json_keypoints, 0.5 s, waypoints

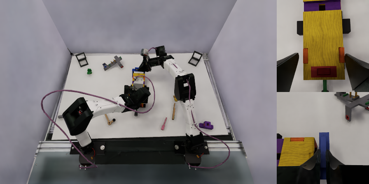R 523 -4 103, 6 94 -33, 100 -6 -1, 10. L 307 16 103, 83 -5 -56, -9 -100 -4, 93. Camera -184 -1 961, 51 1 -86, 0 -100 -1
{"right": {"points": [515.9, -117.1, 142.5, 507.7, -3.1, 103.0, 537.4, -5.0, 102.6]}, "left": {"points": [207.4, 22.3, 169.9, 301.8, -40.2, 100.6, 311.6, 72.4, 104.9]}}

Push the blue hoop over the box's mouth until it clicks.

{"right": {"points": [516.5, -117.0, 142.6, 513.1, -3.5, 102.5, 533.1, -4.8, 102.3]}, "left": {"points": [205.8, 18.3, 164.2, 305.1, -45.5, 103.3, 312.7, 68.3, 103.3]}}
